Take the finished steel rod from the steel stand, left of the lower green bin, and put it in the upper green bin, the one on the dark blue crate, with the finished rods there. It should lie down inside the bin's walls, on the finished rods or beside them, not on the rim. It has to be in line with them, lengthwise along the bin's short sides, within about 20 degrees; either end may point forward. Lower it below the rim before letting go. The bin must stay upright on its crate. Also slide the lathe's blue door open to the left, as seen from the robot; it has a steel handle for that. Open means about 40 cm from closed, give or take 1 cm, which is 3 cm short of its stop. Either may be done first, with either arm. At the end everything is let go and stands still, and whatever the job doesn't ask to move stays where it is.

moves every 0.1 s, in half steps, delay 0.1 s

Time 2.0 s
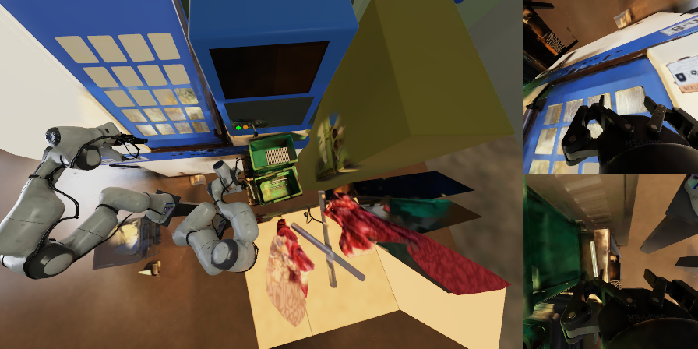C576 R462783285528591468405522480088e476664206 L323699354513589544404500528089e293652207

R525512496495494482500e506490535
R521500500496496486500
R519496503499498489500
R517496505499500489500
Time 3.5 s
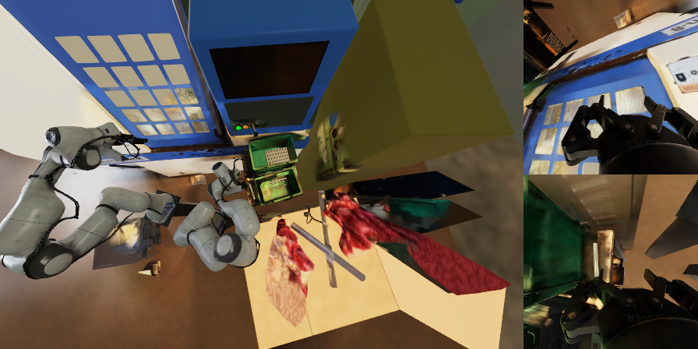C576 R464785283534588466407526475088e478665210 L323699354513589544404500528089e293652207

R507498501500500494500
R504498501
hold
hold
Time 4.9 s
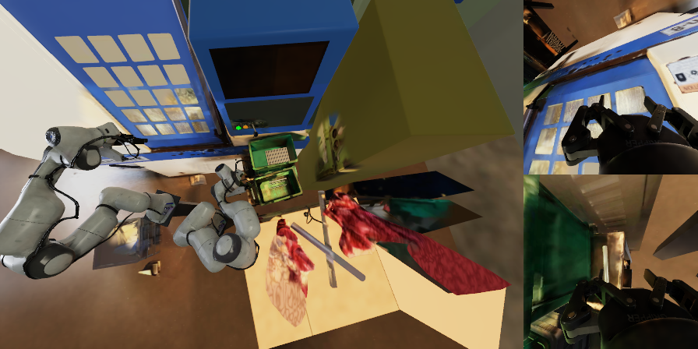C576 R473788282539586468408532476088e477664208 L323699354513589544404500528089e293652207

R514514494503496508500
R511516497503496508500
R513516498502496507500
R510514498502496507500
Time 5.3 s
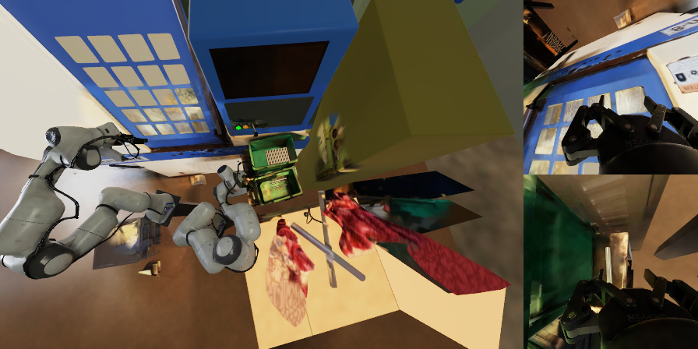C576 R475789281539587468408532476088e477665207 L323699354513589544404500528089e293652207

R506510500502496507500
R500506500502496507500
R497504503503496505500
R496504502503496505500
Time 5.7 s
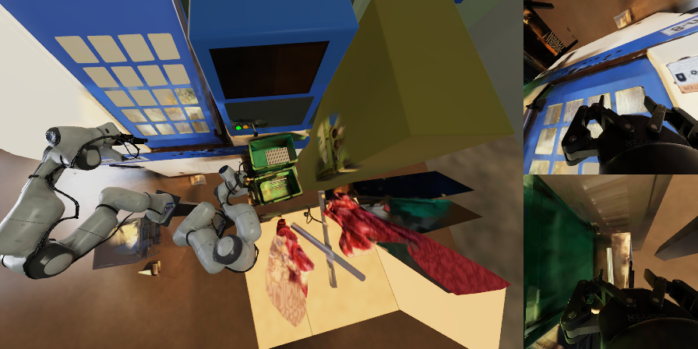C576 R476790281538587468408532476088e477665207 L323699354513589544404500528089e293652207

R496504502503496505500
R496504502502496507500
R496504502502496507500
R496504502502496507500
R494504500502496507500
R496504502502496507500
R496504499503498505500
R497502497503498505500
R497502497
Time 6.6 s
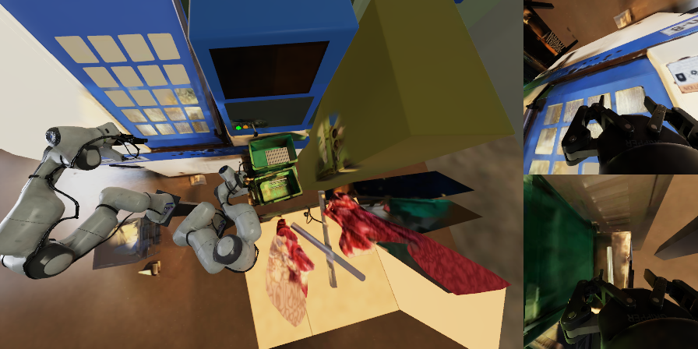C576 R476790282538587469408531475088e477665206 L323699354513589544404500528089e293652207

R498502496
R498502496
R498502496
R497502497
hold
R497502497
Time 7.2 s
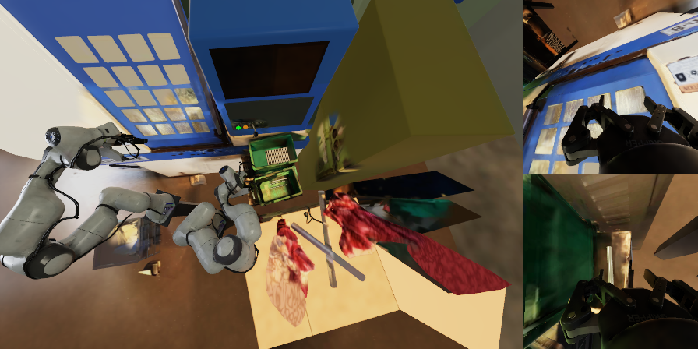C576 R476790282537587469408530475088e477665206 L323699354513589544404500528089e293652207

R497502497
R497502497
R497502497
R497502497
R496500496
R496500496
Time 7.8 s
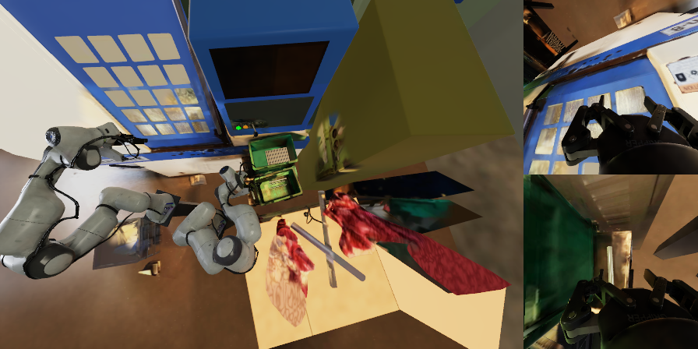C576 R476790282537588470408530475088e476665205 L323699354513589544404500528089e293652207

R494500498
R493500499
R493500499
R493500499
R493506496
R493512493500498500500
R494518492
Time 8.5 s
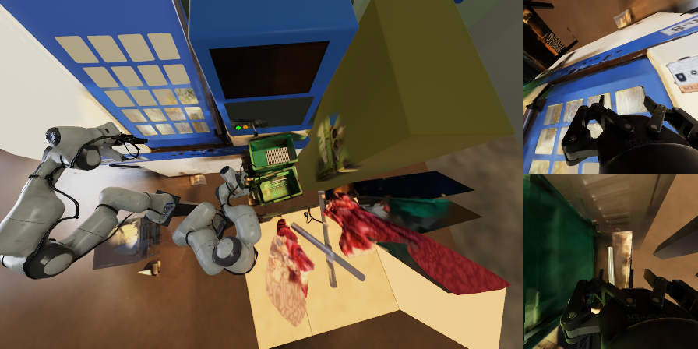C576 R477791281537588470408530475088e476665205 L323699354513589544404500528089e293652207

R497520492
R497518495
R497516497
R496512499
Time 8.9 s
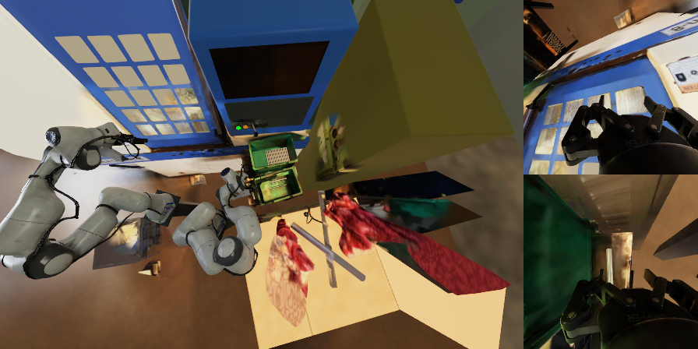C576 R477793280536588470408529474088e476666204 L323699354513589544404500528089e293652207

R496510502
R484506499
R474504499
R466504496
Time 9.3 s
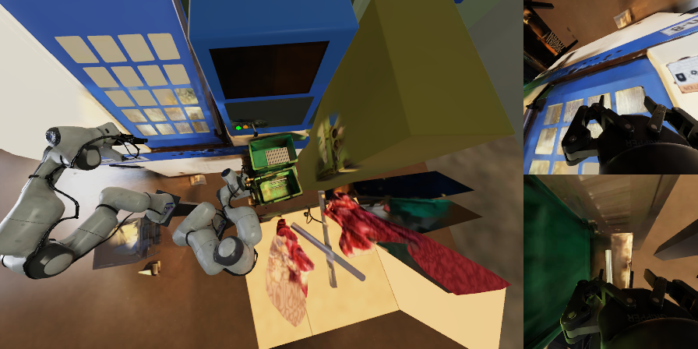C576 R477795279536588470408529474088e476666204 L323699354513589544404500528089e293652207

R460502494
R463502494
R464500495
R471498496
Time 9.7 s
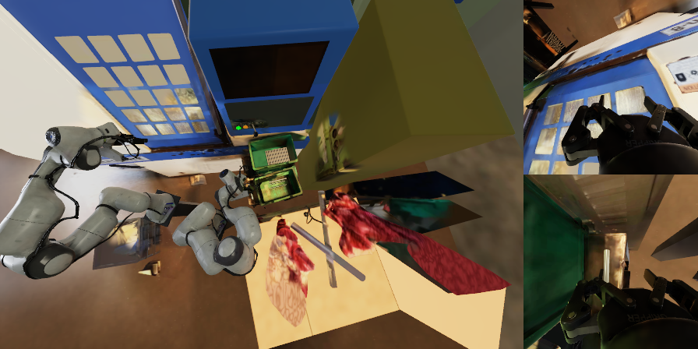C576 R473795278536589470408528473088e476666204 L323699354513589544404500528089e293652207

R476498497
R482496500e499492513
R486496501e499492513
R492466506500504500500
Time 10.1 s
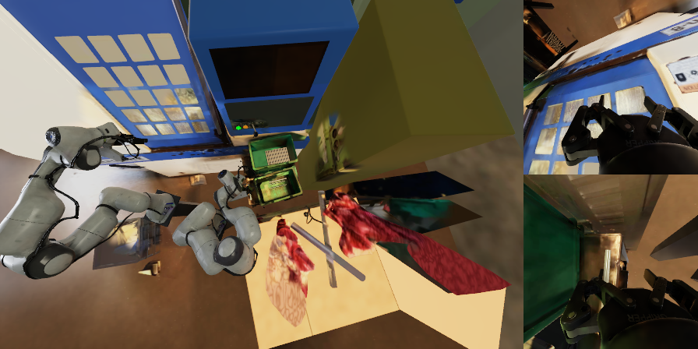C576 R471795277535589470408527473088e476666204 L323699354513589544404500528089e293652207

R494436510500506503500
R492418509498510511500
R493410499495512520500
R494436489493510517500
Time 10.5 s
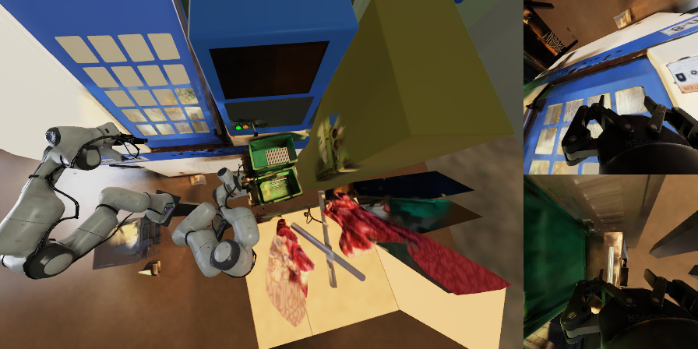C576 R471789280533590471407526475088e474665201 L323699354513589544404500528089e293652207

R497462489494508513500
R491482492493506507500
R486488495495506506500
R484488499495506506500
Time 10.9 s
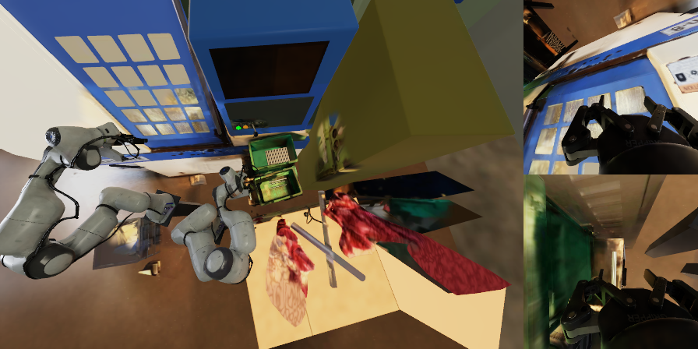C576 R473784279529591470405522476088e470663196 L323699354513589544404500528089e293652207

R484488499495504506500
R484488499495504506500
R484488499495504506500
R484488499495504506500
R484488499495504506500
R489490501496504504500
R493492505
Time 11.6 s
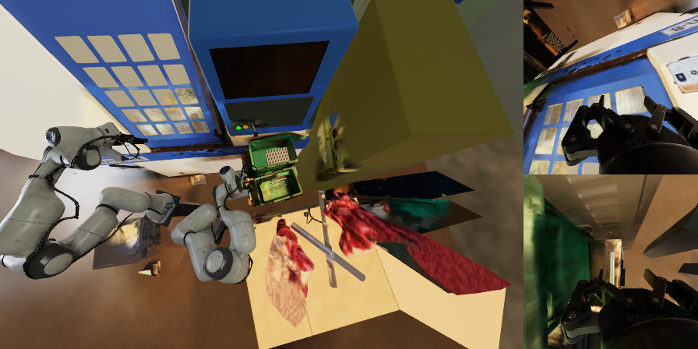C576 R471783278527591469405520477088e470662196 L323699354513589544404500528089e293652207

R496498504
R496500504
R496500504
R495500506
R495500506
R495500506
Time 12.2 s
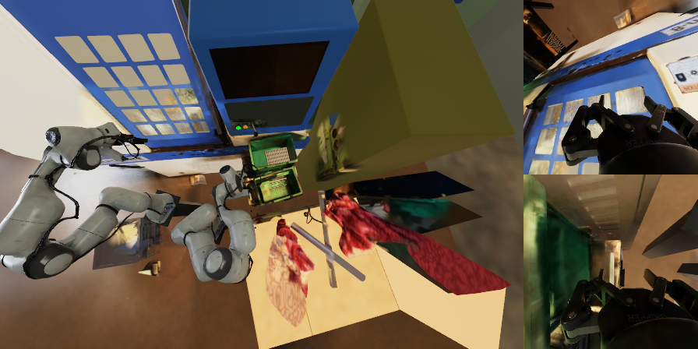C576 R471782278526591468405520478088e470662197 L323699354513589544404500528089e293652207

R496500504
R496500504
R496502504
R496502504
R496502504
R497502503
R497502503
R501512499503500500460
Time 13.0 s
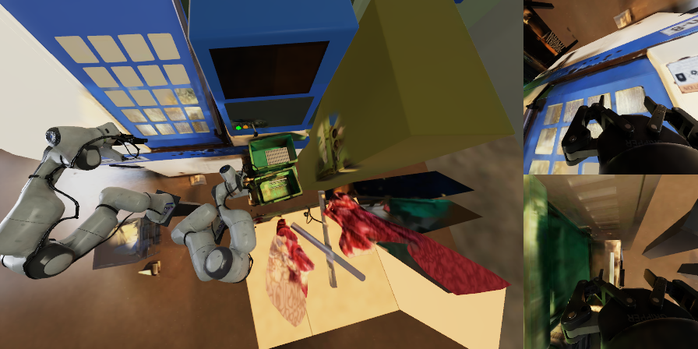C576 R471782278527591467405520477088e470662197 L323699354513589544404500528089e293652207

R507524495506500500460
R507524495506500500460
R517524496510500498460
R526520501514498496470
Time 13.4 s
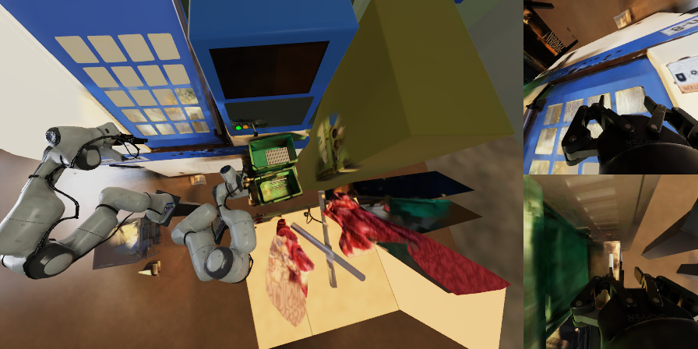C576 R471783277526591466404519478049e470663197 L323699354513589544404500528089e293652207

R530518505515498495476
R524516503514498496493
R521514503514498499500
R521512503515496498500
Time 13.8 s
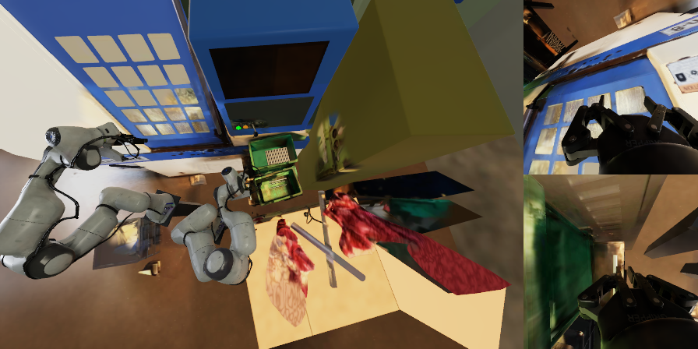C576 R475784277527591469405521479022e469663195 L323699354513589544404500528089e293652207

R523512504515496498500
R519512503515496498500
R513512503514496499500
R509512505513496498500
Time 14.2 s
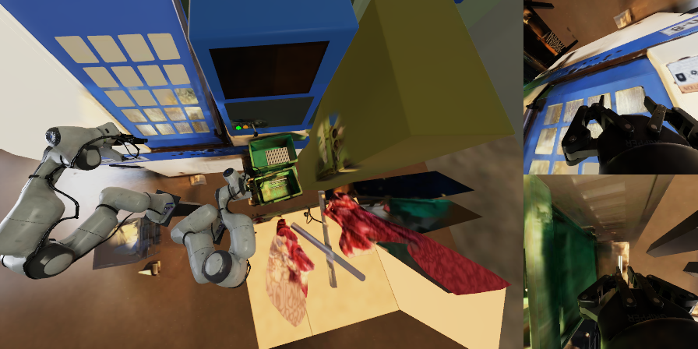C576 R478784277528592471405523479022e468663193 L323699354513589544404500528089e293652207

R505512507513496498500
R500512506511496499500
R499512504511496499500
R499512504510496498500
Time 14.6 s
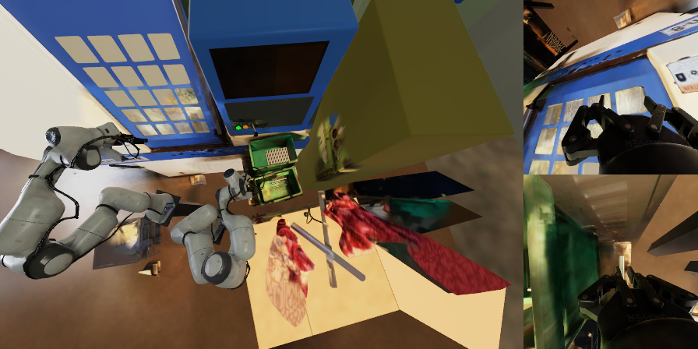C576 R478784277528592472405523479022e467663192 L323699354513589544404500528089e293652207

R499512504510496498500
R499512504508496500500
R497510503508496500500
R497510503508496500500
R497510503508496500500
R497510503508496500500
R497510503508496500500
R497510503508498500500
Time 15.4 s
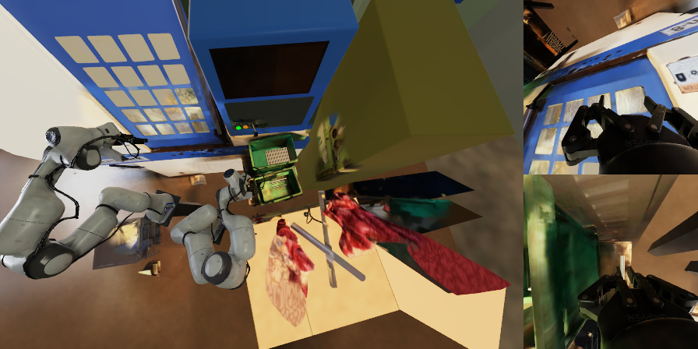C576 R479785277529592473405523479022e467664191 L323699354513589544404500528089e293652207

R497508500507498501500
R497504500
hold
hold
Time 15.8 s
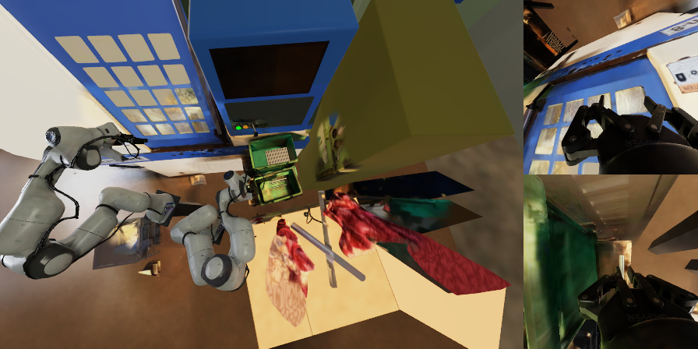C576 R478786277528593476405523479022e466665189 L323699354513589544404500528089e293652207

hold
hold
hold
hold
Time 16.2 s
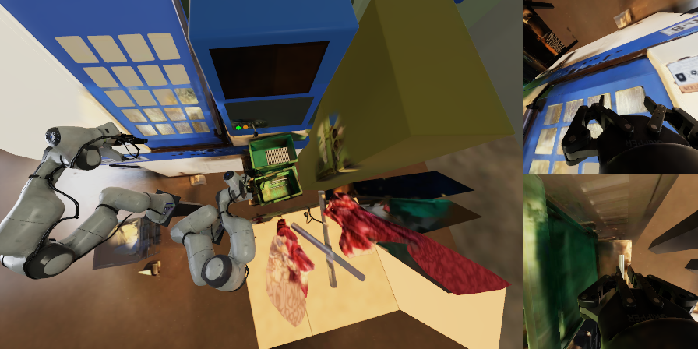C576 R478786277528593477405523479022e466666189 L323699354513589544404500528089e293652207

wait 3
R504504498
R505508497
R505512497
R505514497
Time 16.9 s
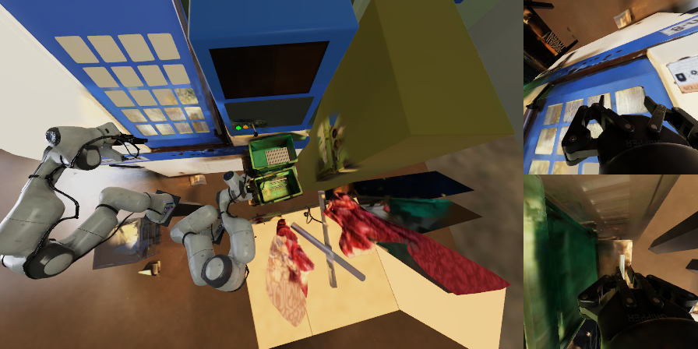C576 R479786277529593477405524478022e466666188 L323699354513589544404500528089e293652207

R507512498
R507512498
R507510501
R506508502
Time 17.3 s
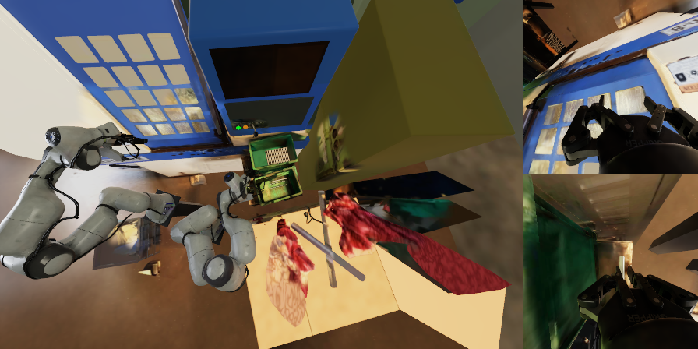C576 R479788276528593477405524478022e467666188 L323699354513589544404500528089e293652207

R506506505
R505502507
R505502507
R505502507
R505502507
R505502507
R505502507
R505502507
R503500505
R502496504
R502496504500502497495
R502498504500502497495
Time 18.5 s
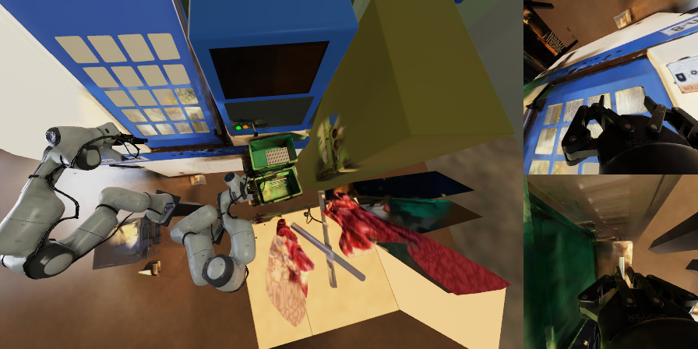C576 R479789276528593477405523478022e467667188 L323699354513589544404500528089e293652207

R502498504500502497493
R503500503
R503502503
R503502503
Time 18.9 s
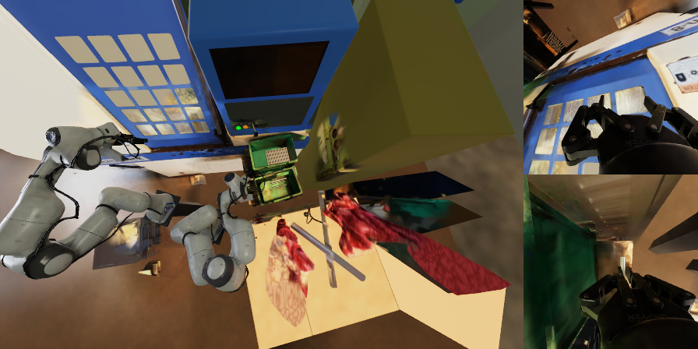C576 R479789276529593477405524478015e467667188 L323699354513589544404500528089e293652207

R500502503499502499486
R500502503499502499486
R500502503499502499487
R500502503499502499488
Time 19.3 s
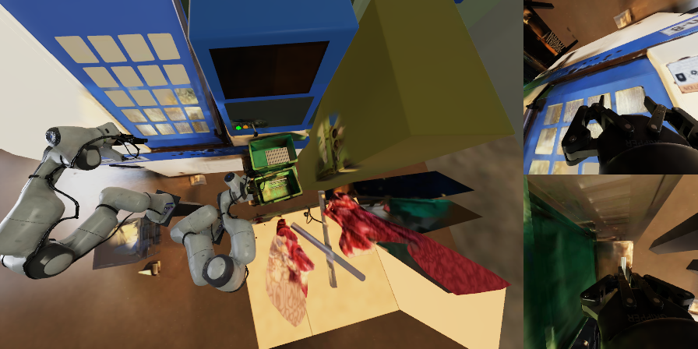C576 R479789276529593477405524478012e467667188 L323699354513589544404500528089e293652207

R500502503499502499488
R500502503499502499489
hold
hold
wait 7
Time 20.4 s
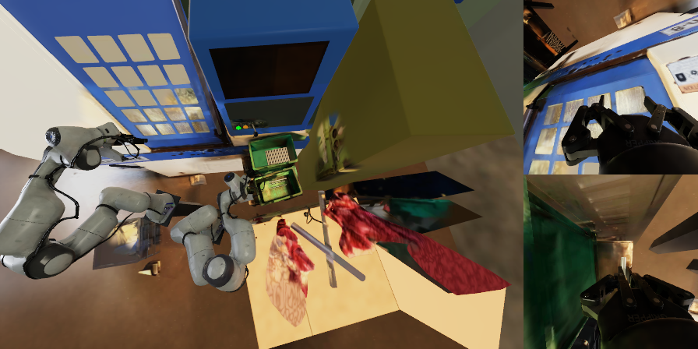C576 R479789276529593477405524479012e467667188 L323699354513589544404500528089e293652207

hold
hold
hold
R504502498
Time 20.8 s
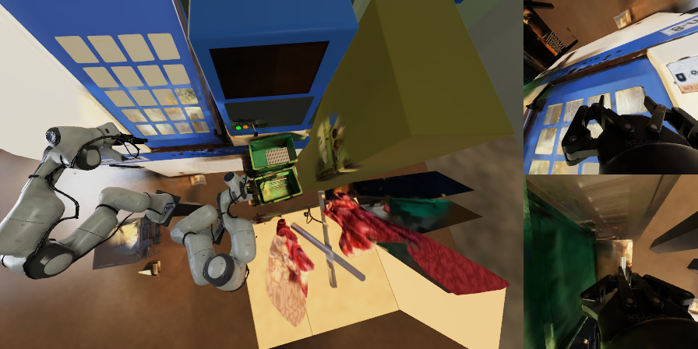C576 R479789277529593478405524479012e467667189 L323699354513589544404500528089e293652207

R504502496
R504502496
R501496496
R497492497
R478474507493502502490
R457458515489502503490
R440422535483504507490
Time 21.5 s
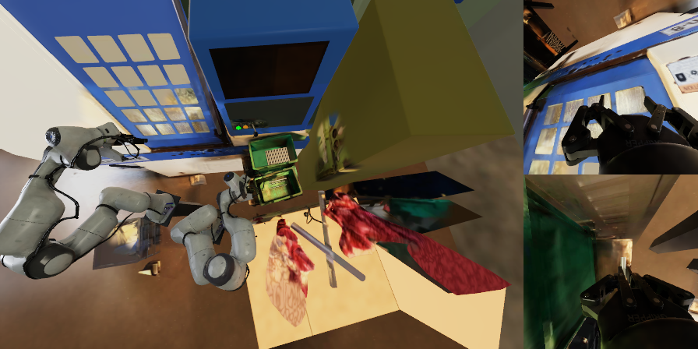C576 R477788277528593476405523479012e468666191 L323699354513589544404500528089e293652207

R434394551481504507490
R447368557486502506490
R461354556492502506490
R474346544500502508490
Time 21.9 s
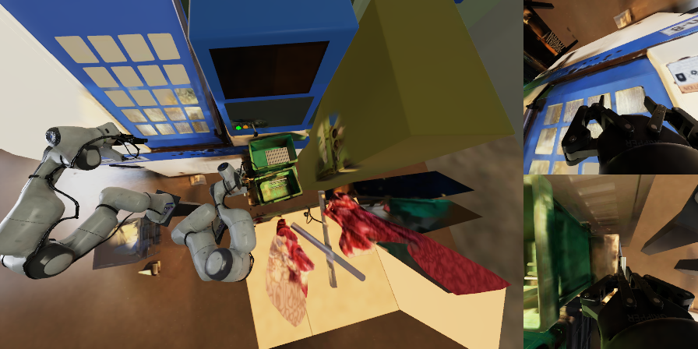C576 R468776284525592470404519478012e470663197 L323699354513589544404500528089e293652207

R482342532506502511490
R483340525511500515490
R483338522514500518490
R483338519515500519490
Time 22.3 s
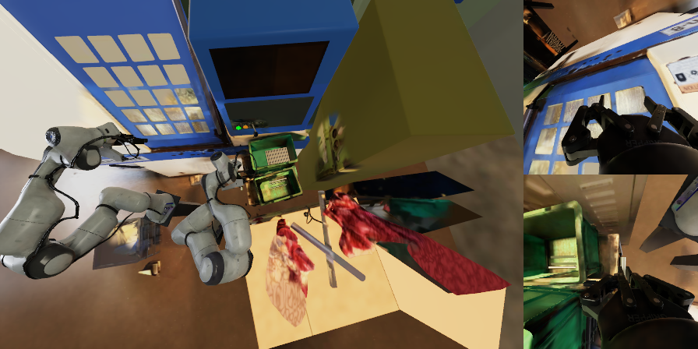C576 R465751292525593472404519479012e468661197 L323699354513589544404500528089e293652207

R481338521515498519490
R494340527515496519490
R507342531517496520490
R539360540517496520490
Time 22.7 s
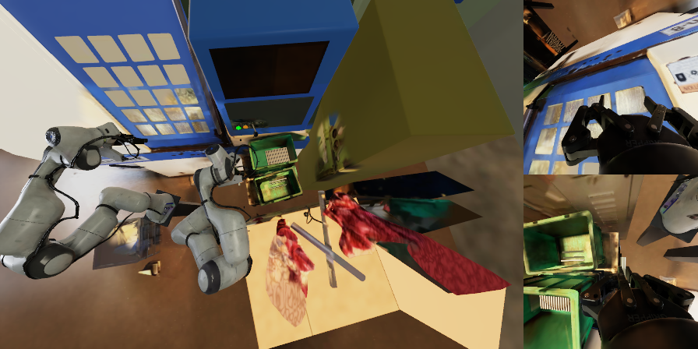C576 R465732296520596479403517481012e468662194 L323699354513589544404500528089e293652207

R562378550518494522490
R572412548517494520490
R573440544515492522490
R573462541514492518490
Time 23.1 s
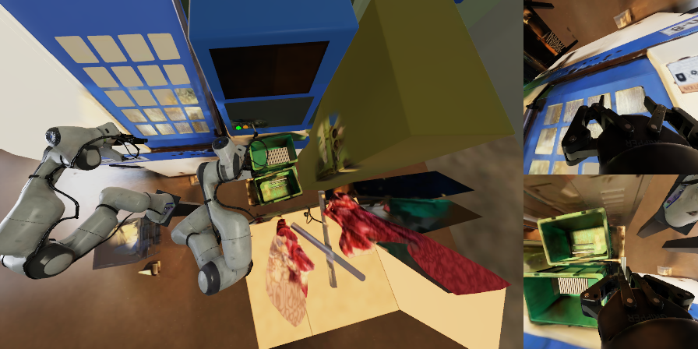C576 R476717303515598488402513483012e468663194 L323699354513589544404500528089e293652207

R550476531511492515490
R553480537512492511490
R562482542515492508490
R578480548517492507490
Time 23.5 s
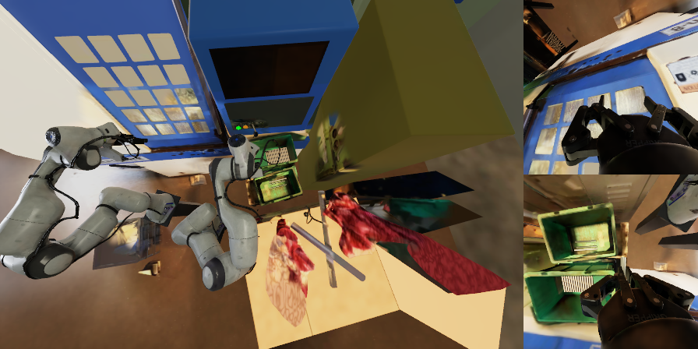C576 R487716307508599491402506483012e471664196 L323699354513589544404500528089e293652207

R562480539516492506490
R566480540516492506490
R569480543517492507490
R581478548519492506490
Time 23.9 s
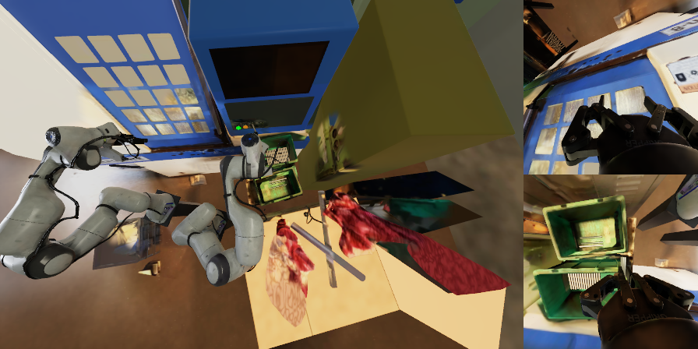C576 R496717311505600495402505483012e473666199 L323699354513589544404500528089e293652207

R563478540516492506490
R564478546516492506490
R565478553519492506490
R576478562519492506490
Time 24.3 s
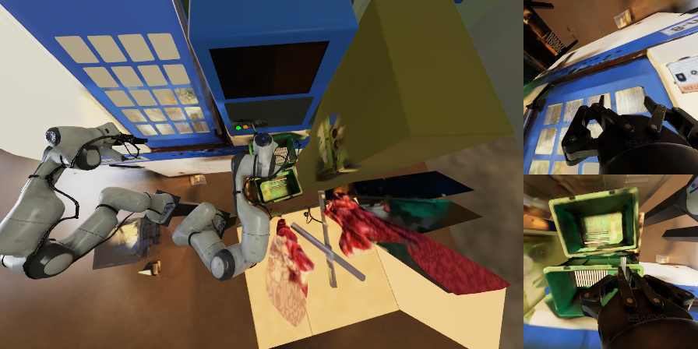C576 R506717315503600499401502483012e476667202 L323699354513589544404500528089e293652207

R560478550517492505490
R554480559514492505490
R546480565516492503490
R545480570514492502490
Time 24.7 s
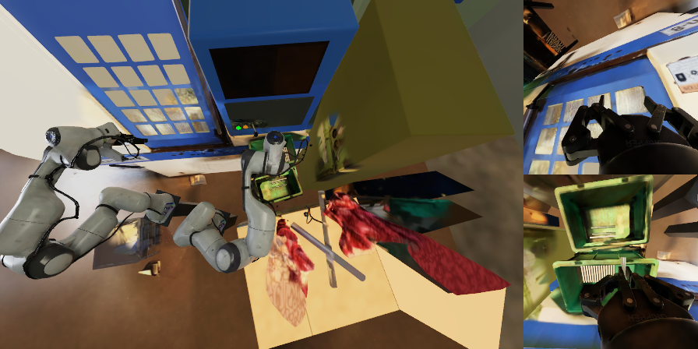C576 R515719321500600503401501483012e479669207 L323699354513589544404500528089e293652207

R541480566514494502490
R533476553513494501490
R530474545513494501490
R525472538513494501490
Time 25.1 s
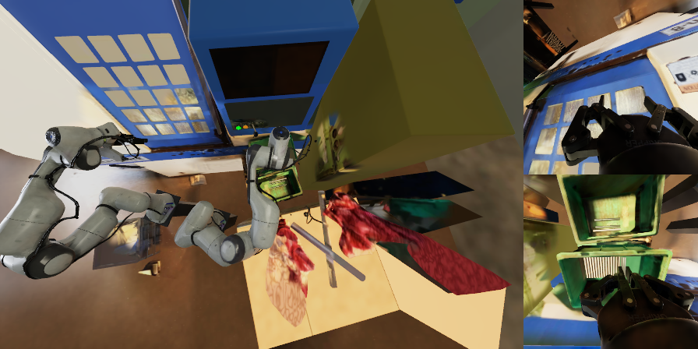C576 R520721329499600504401500483012e482670215 L323699354513589544404500528089e293652207

R523472534513494501490
R522472533513492501490
R520472534511492499490
R520472534511492499490
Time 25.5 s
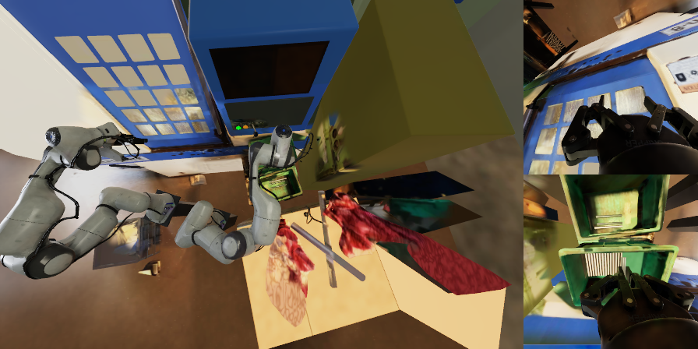C576 R521721332498600505402499483012e483671217 L323699354513589544404500528089e293652207

R518472534511494499490
R516470530511494499490
R514468523511494499490
R512468519513494498490
